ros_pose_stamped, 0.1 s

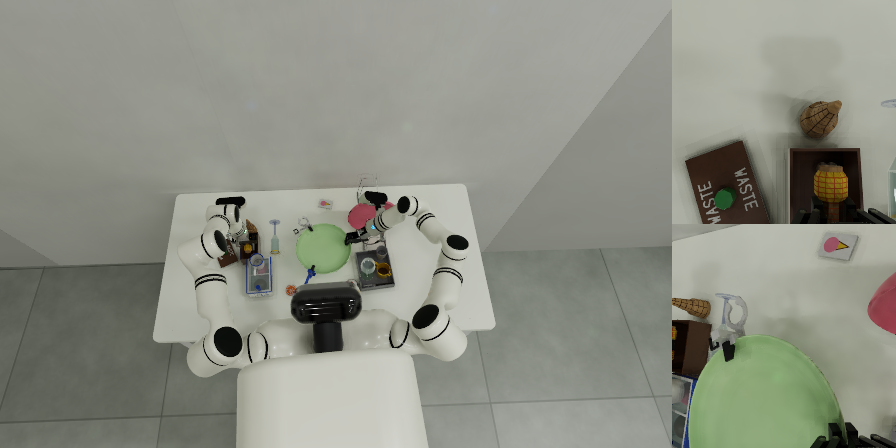R 421 -95 114, 7 56 -82, 15 -82 -55, 5. L 472 272 78, 18 0 -98, 1 -100 0, 18. Camera -187 -10 1438, 46 -3 -89, -9 -100 -1
right_pose: {position: {x: 0.4214, y: -0.0946, z: 0.1141}, orientation: {x: -0.953, y: -0.061, z: -0.057, w: 0.292}}
right_gripper: {position: 0.0052}
left_pose: {position: {x: 0.4725, y: 0.2725, z: 0.0781}, orientation: {x: -0.996, y: -0.007, z: -0.088, w: 0.000}}
left_gripper: {position: 0.0183}

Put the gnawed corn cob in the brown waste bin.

right_pose: {position: {x: 0.4216, y: -0.0944, z: 0.1144}, orientation: {x: -0.953, y: -0.061, z: -0.057, w: 0.292}}
right_gripper: {position: 0.0000}
left_pose: {position: {x: 0.4728, y: 0.2749, z: 0.0635}, orientation: {x: -0.996, y: -0.010, z: -0.088, w: -0.001}}
left_gripper: {position: 0.0000}
